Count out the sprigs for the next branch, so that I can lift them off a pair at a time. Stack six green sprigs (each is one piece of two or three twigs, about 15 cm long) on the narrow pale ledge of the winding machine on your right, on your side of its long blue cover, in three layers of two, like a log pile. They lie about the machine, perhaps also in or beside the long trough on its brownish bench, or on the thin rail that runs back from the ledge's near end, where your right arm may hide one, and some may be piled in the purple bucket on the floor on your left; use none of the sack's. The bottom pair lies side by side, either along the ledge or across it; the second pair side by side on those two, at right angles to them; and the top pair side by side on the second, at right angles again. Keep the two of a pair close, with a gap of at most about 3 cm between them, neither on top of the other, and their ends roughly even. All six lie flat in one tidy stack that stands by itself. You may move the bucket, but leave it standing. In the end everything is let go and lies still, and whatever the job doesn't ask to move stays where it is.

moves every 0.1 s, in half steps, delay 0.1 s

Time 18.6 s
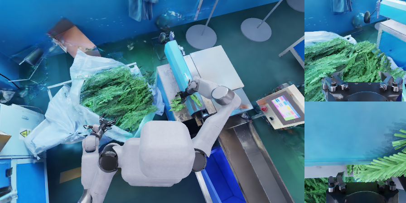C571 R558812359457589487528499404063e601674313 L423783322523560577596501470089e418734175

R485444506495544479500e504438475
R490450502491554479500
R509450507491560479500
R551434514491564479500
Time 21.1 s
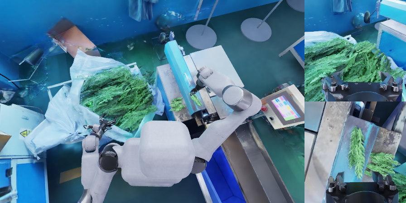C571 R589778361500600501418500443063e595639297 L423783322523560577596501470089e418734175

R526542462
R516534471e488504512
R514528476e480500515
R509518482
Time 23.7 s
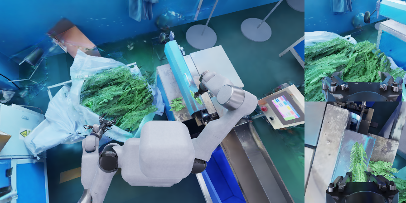C571 R590776354500600499416500446028e584632297 L423783322523560577596501470089e418734175

R399566489494520503490e449528552
R405588490498520502490
R428612493500522500490
R444622503503524495490
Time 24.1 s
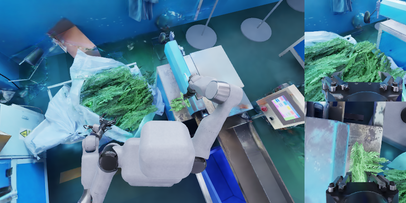C571 R572790353498600498408497461028e577639306 L423783322523560577596501470089e418734175

R472610504503516495490e514584552
R488592502502506498490e534578535
R499564504
R494544501
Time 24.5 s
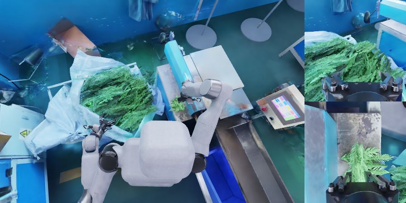C571 R567811353501600500405501470028e578653316 L423783322523560577596501470089e418734175

R499522504
R499512504e524516498
R499504504500500500520e528512496
R498502502500502502520
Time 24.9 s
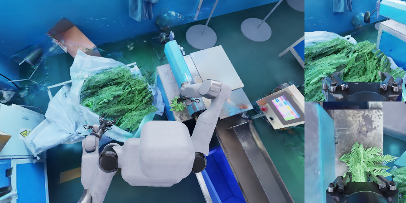C571 R566816353501600500405501470029e580658318 L423783322523560577596501470089e418734175

R498500502500500500517
R498502500500500500506
R498502502
hold
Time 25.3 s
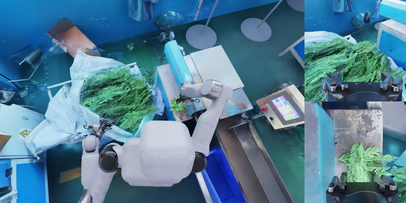C571 R566816353500600500404500471047e581659317 L423783322523560577596501470089e418734175

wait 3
L506510489499506504462
L513520478498512510462
L529544449493524521473
L542562429491536532491e460412480
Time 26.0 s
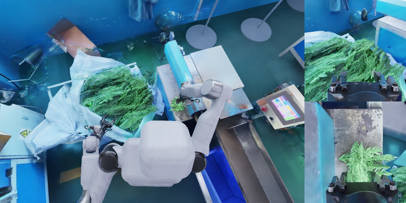C571 R566816354500600500404500471047e581659318 L424786319524562575593507464056e416729173

L555574413489546536500e453402485
L562576403490552538500
L565576399489552536500
L565572399491552532500
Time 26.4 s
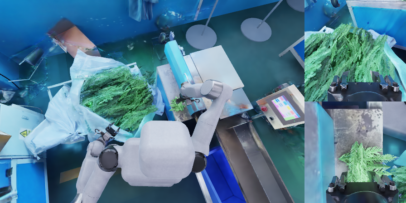C571 R566816354500600500404500471047e581659318 L434800302527573562571528435051e408713171

L565570397492554528500
L565572395490554526500
L558574392490554524500
L554574392493556519500
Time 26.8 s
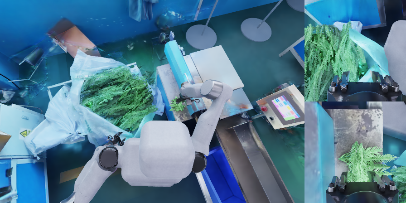C571 R566816354500600500404500471047e581659318 L446815283531583547532537413051e399703175

L544582390493558519500
L536586389493560519500
L523588399497562519500
L511592403499562520500
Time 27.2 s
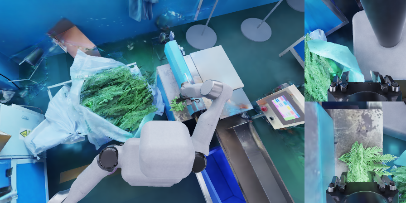C571 R566816354500600500404500471047e581659318 L454831261534589529486536408051e389703185

L495600412499560522500
L485602417499560522500
L469606428502560524500
L459608433502560524500
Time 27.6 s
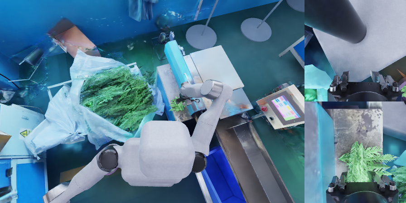C571 R566816354500600500404500471047e581659318 L452851244529594516442530424051e383713193

L446610441502558528500
L439612449503556530500
L438612453501554530500
L432612456499554533500
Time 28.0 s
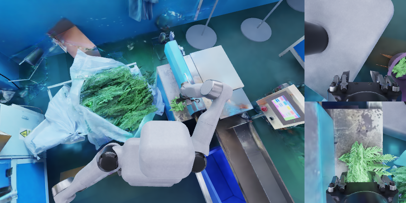C571 R566816354500600500404500471047e581659318 L441873233514599509411516458051e385726198

L429612460495552535500
L429612462494550537500
L435604470494544537500
L440594467489540536500
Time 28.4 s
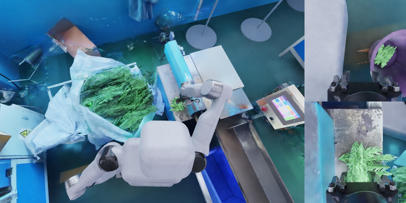C571 R566816354500600500404500471047e581659318 L426896225490599506401490494051e392741202

L458566478492528526500
L474540488494516515500
L487518494497506509500
L498506498
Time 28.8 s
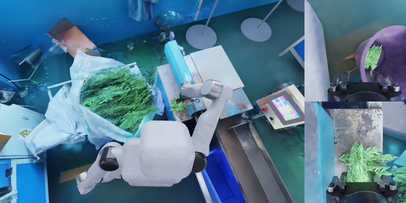C571 R566816354500600500404500471047e581659318 L419907221475597504404475512051e400752205

hold
hold
hold
L494516503
L490530503
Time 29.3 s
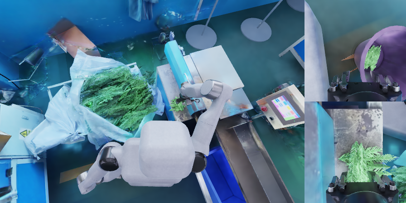C571 R566816354500600500404500471047e581659318 L418908221474597504404474513051e402754205

L478554503
L470574503
L466576503
L466568503
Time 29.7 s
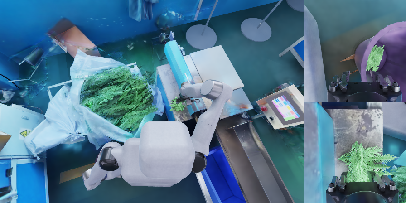C571 R566816354500600500404500471047e581659318 L415920221475597504404475512051e407760209

L474550500
L476538500
L486524498
L492514499
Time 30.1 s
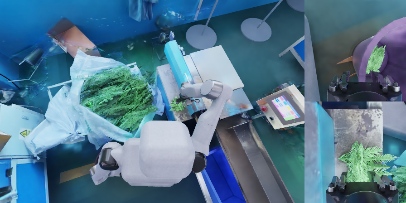C571 R566816354500600500404500471047e581659318 L411930222474597504404474513051e415767215

L496506499500500500460
L500502500500500500460
L500500500500500500462
L502500500500500500480
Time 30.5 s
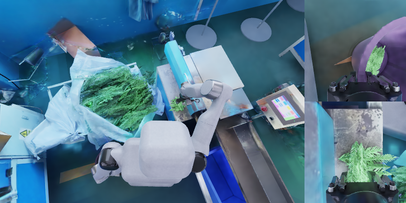C571 R566816354500600500404500471047e581659318 L410931222474596504404474513019e416768216

L502500500500500498483
L502500500500500498483
L502500500500500500483
L502490500
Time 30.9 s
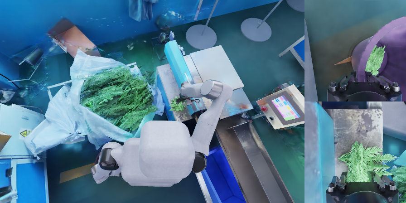C571 R566816354500600500404500471047e581659318 L410931222474597504404474513019e415768216

L502480500
L498460498
L491442495
L489446496
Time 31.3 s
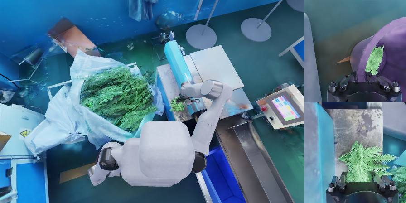C571 R566816354500600500404500471047e581659318 L411925222475597504404474513019e411765213

L493456497
L496476499
L492490499
L490496498
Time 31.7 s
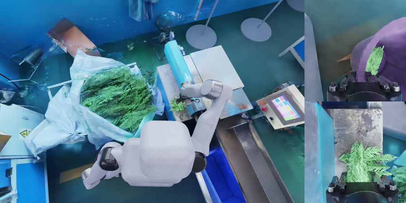C571 R566816354500600500404500471047e581659318 L412919222475597504404475513019e405759210

L487498496
L485498496
L487498496
L490498498
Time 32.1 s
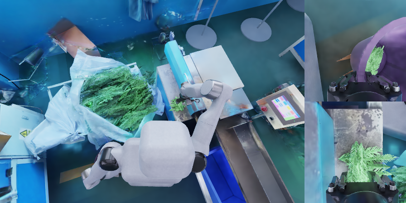C571 R566816354500600500404500471047e581659318 L411919222475597504404475513019e405759210

L493498497
hold
hold
hold
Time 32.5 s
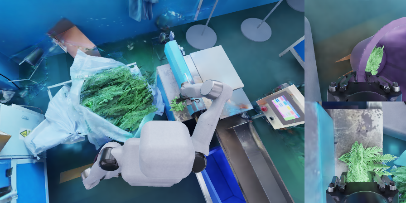C571 R566816354500600500404500471047e581659318 L410918222474597504404474513019e404758210

hold
L502488502
L502474502
L500438500
L500408498
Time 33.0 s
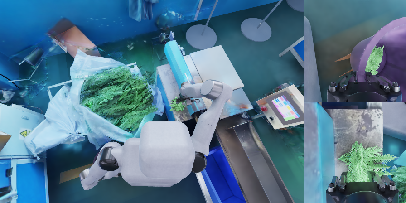C571 R566816354500600500404500471047e581659318 L410914222474596504404473512019e401754209

L492368485495498497490
L488342474491496495490
L478326463489498494490
L475324457489496494490
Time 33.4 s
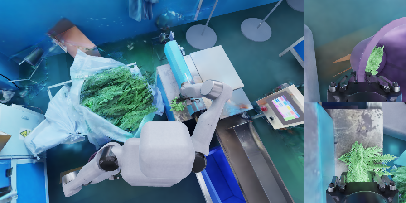C571 R566816354500600500404500471047e581659318 L405887218474597499404474511019e384733208

L471324456489498494490
L471324456489500492490
L471324458489502492490
L473324456489506492490
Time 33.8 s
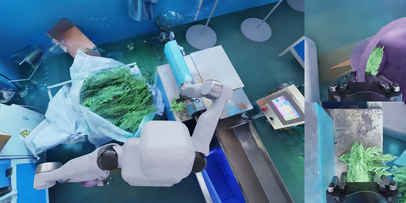C571 R566816354500600500404500471047e581659318 L396851210477597492403478510019e368703228

L479324459488510490490
L481320456488514488490
L482316462488518488490
L481314471490520489490e561404604
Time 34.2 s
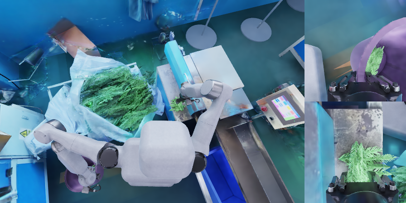C571 R566816354500600500404500471047e581659318 L391816206484598491403486518019e370686276

L484338490495520493490e547342527
L489352510501518494490e555314500
L497354535507526491490e590294496
L501358548509530491490
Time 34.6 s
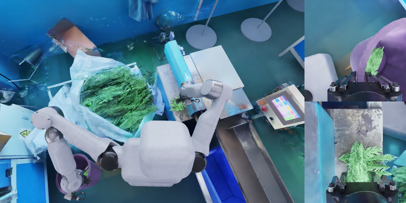C571 R566816354500600500404500471047e581659318 L391785207493599491407496536018e384660287

L510378567513534490490
L516394580515538492490e713288396
L526420593517538491490
L528436601521538491490
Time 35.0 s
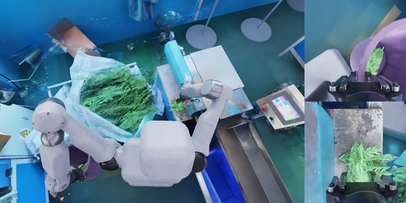C571 R566816354500600500404500471047e581659318 L395761220502600498419503559018e418620275

L547448618520546485490e684428300
L552456640524552486490
L563470658524558486490
L576480664522560486490e522508391
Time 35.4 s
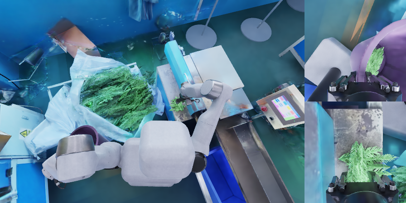C571 R566816354500600500404500471047e581659318 L406751244514599508443501582018e450606243

L584496663518560487490e473506441
L585508659517560489490
L590524652515560490490
L591532646511556492490e369512544
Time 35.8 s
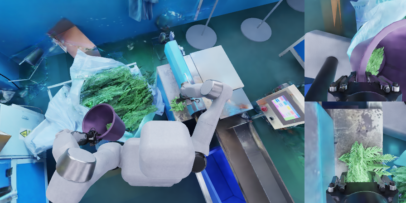C571 R566816354500600500404500471047e581659318 L421751277526596513480492598018e445607235

L590542640509554495490e352526563
L595546645514554496490
L595562633510550502490
L596572621509550507490e445552668
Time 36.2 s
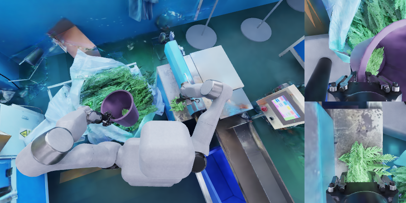C571 R566816354500600500404500471047e581659318 L439761306531595510517484597019e423612253

L606590595510548511490e484560674
L613602580514544514490
L608608508517536520490
L601608448519528519490
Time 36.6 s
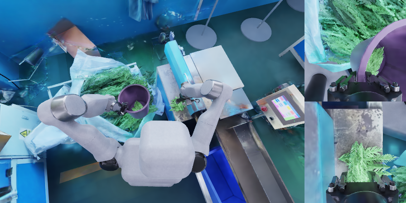C571 R566816354500600500404500471047e581659318 L458779326523597513547477585019e422623287

L572576414510518511490e525564593
L544542418505510503490e485558557
L524516460
L518508473
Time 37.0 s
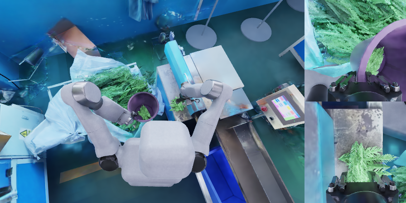C571 R566816354500600500404500471047e581659318 L470793315516597520558474577019e428634305

L507504491
Le484508502
Le484506498
L503498504
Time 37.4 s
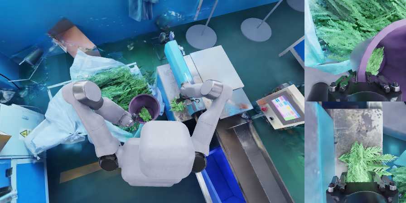C571 R566816354500600500404500471047e581659318 L471794312516597520558474577019e427636307

L503498504
L503498504
L501498504
L500498502
hold
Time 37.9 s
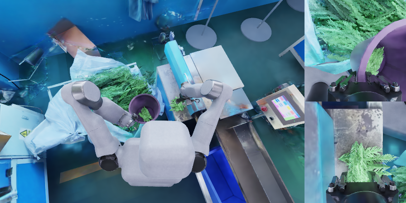C571 R566816354500600500404500471047e581659317 L471793313517597520558474577019e426636307

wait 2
R500492500
R500484500
R494450499
R489422496502502500500
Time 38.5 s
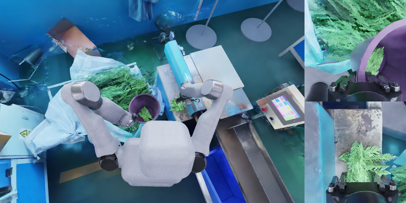C571 R566813354500600500404500471047e581656316 L471793313517596520558474577019e426636306

R454398493504508501531e505420453
R420390480505512505531e496418446
R391392474507510507522
R390400470509510505506
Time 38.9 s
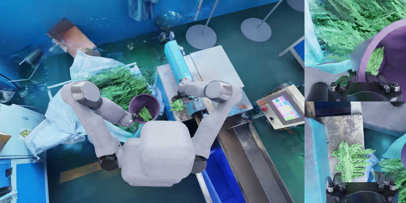C571 R554793352498600503402499478075e580642307 L471793313517596520558474577019e426636306

R390402466507508503500e482438448
R395400464505504503500e492448449
R377432464498500502500
R365464464491498497500
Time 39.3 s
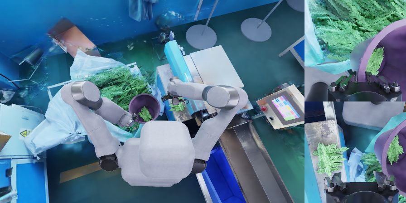C571 R532773345496600507401497484077e574630299 L471793313517596520558474577019e426636306

R357488463491494497500e439520538
R360496469495494497500e454536545
R365502464496496499500
R376502469498494498500
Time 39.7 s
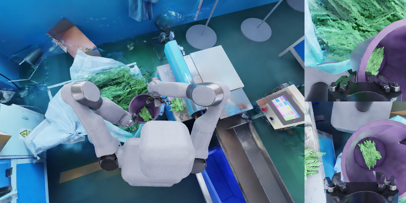C571 R503771337499600501402499482077e561632304 L471793313517596520558474577019e426636306

R418502480498494498500e473538535
R448502488e502542536
R475502496
R490500498
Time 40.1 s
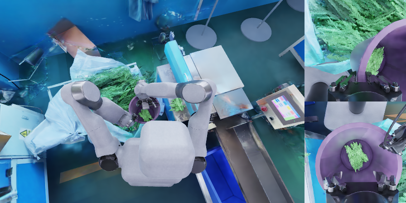C571 R488771334500600500402500479077e553637310 L471793313517596520558474577019e426636306

hold
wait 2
R500518500500498500495
R500534500500498500495
R500576500500496498500e510574551
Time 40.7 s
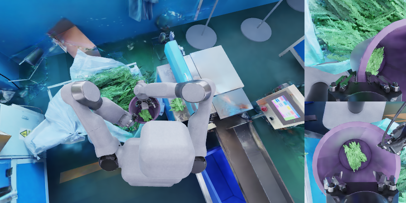C571 R487773334500600500402500479075e553641312 L471793313517596520558474577019e426636306

R499606506500494498500e512606567
R495634495494494501500
R494640503498492502500
R500620502498494500500e507622543
